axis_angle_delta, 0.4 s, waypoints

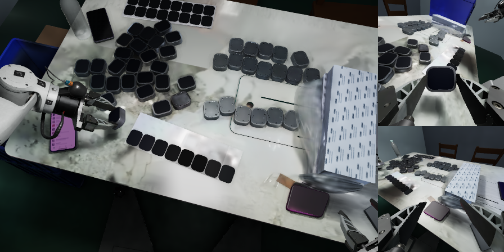R 264 -394 182, 76 34 -56, 40 -91 -1, 82. L 435 230 94, 11 -82 -56, -92 -30 26, 60. Camera 111 -39 835, 41 7 -91, 16 -99 0

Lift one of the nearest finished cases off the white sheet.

left position: -1.0 -0.8 1.8; rotation: -0.90 0.19 0.40 16.3; gripper: 4.9
